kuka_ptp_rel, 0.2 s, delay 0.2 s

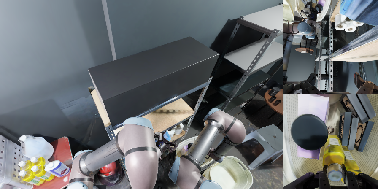R joints 48 -2 93 -160 -84 -162, 417 -464 -485, -19 33 -93, -87 -49 0, 34. L joints 6 -44 135 -247 -51 -15, 349 -191 82, 69 -65 -31, 69 73 0, 87. Camera -80 -4 989, 66 1 -75, -1 -100 -2

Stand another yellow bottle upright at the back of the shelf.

R: PTP_REL {A1 -0.02, A2 -1.54, A3 1.47, A4 0.05, A5 -0.01, A6 -0.02}
R: GRIP(0.1)
L: GRIP(87.4)
